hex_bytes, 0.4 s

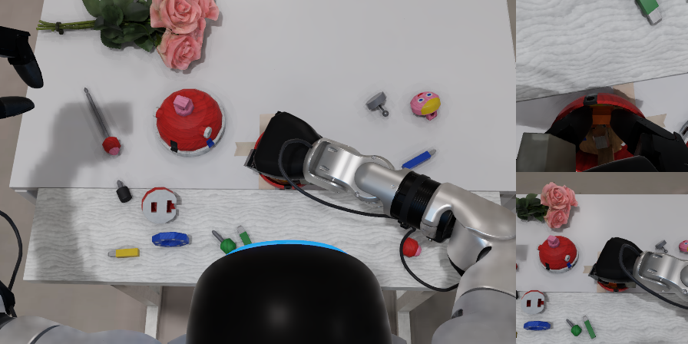R -10 801 300, 1 99 10, -98 -1 21, 15, tips -8 66 125, -12 89 122, -48 36 55. L -276 537 297, 61 79 -3, 36 -24 90, 13, tips 16 75 122, 16 94 127, 51 47 52. Camera 845, -6 93 35, 100 6 0

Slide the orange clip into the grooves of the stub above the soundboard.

8198118007D47F270AFFF800800800800800800800800800800800800800800800D77800800800800800800800800800
